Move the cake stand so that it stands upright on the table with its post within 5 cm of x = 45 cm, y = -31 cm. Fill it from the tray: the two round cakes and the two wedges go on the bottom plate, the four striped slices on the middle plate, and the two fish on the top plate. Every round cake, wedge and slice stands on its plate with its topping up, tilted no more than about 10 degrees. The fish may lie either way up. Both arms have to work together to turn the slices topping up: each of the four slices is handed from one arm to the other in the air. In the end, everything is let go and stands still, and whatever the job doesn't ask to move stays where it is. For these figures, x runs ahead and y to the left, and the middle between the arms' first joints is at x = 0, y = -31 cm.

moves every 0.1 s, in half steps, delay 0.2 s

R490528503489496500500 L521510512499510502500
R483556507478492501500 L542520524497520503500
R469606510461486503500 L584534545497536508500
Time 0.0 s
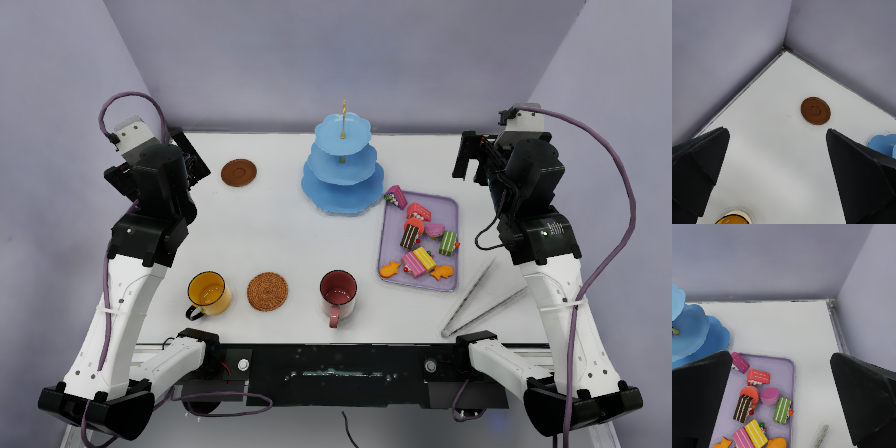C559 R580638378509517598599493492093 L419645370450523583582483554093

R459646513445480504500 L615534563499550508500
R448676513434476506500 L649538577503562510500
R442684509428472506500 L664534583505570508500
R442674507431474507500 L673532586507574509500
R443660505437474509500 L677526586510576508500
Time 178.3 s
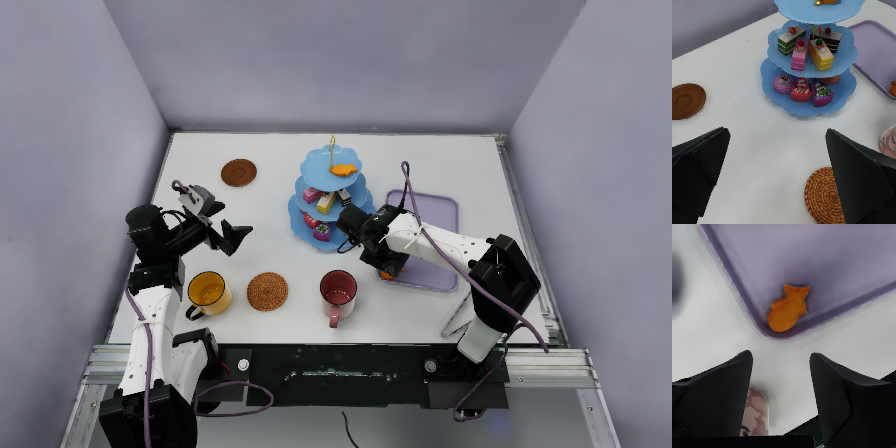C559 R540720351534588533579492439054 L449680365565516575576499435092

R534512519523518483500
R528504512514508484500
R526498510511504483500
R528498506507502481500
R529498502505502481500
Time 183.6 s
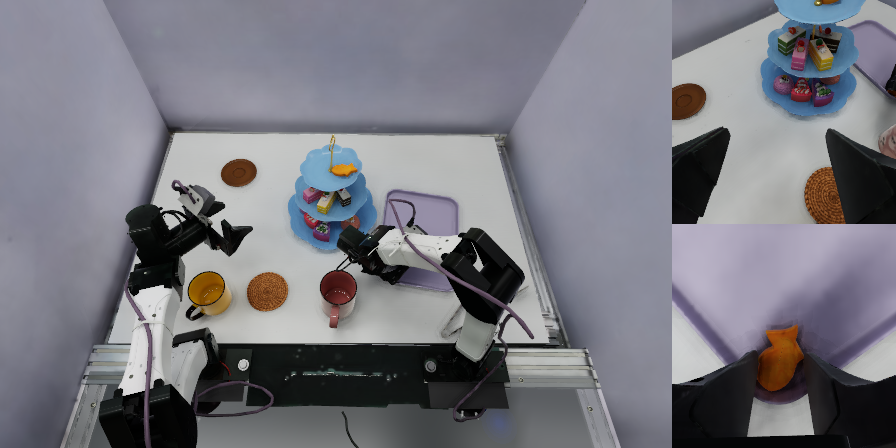C559 R547733356548577543567499426043 L449680365565516575576499435092

R455352507498484516490
R441332515496470518490
R436318517496460516490
R424322521496450511490
R416332521496444505490
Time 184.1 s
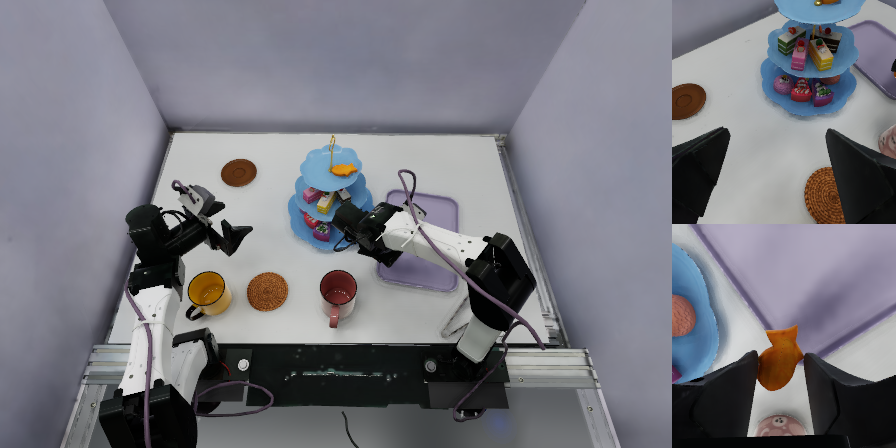C559 R538712361538579547572507431043 L449680365565516575576499435092

R408342520500436500490
R399358521505430493490
R391378526511426487490
R385382535519424483490
R384400556530428481490
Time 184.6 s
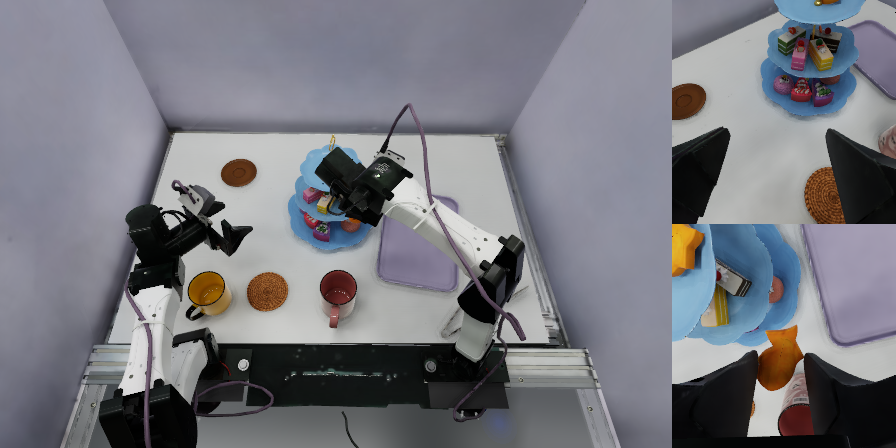C559 R520680370515578561590515458043 L449680365565516575576499435092

R382416572537432479490
R401444575539442476490
R406452579542450479490
R430470558533462480490
R446474542526472486490
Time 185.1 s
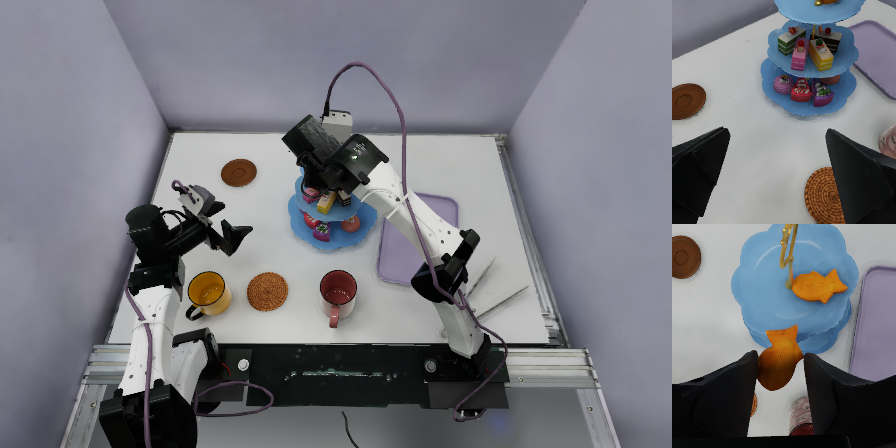C559 R499668384496567574600507499043 L449680365565516575576499435092

R464466523521484495490
R477462511518490502490
R482454504516496508490
R485456499514498509490
R487446495514498514490
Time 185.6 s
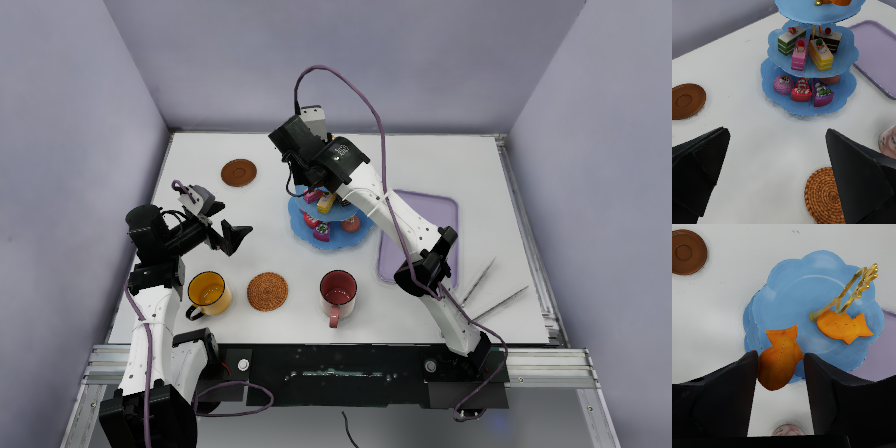C559 R493671390493563577599494514043 L449680365565516575576499435092

R487448495512500513490
R489456496510500512490
R495460496509500510490
R501488498
R504500499
